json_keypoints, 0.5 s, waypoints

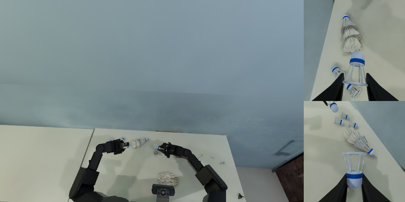R 487 16 103, 30 86 -41, 95 -25 16, 21. L 466 285 133, 47 -40 -78, -88 -27 -40, 34. Camera -78 41 1257, 68 5 -73, 8 -100 1
{"right": {"points": [451.6, -88.1, 152.2, 467.4, 20.7, 99.9, 506.8, 10.4, 106.6]}, "left": {"points": [409.5, 333.4, 227.0, 442.5, 278.2, 122.1, 490.2, 292.6, 143.5]}}

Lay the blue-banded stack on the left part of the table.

{"right": {"points": [451.7, -88.5, 153.7, 474.3, 18.9, 102.7, 502.9, 11.0, 107.7]}, "left": {"points": [369.7, 418.0, 213.3, 424.1, 361.4, 119.5, 453.6, 397.7, 126.7]}}
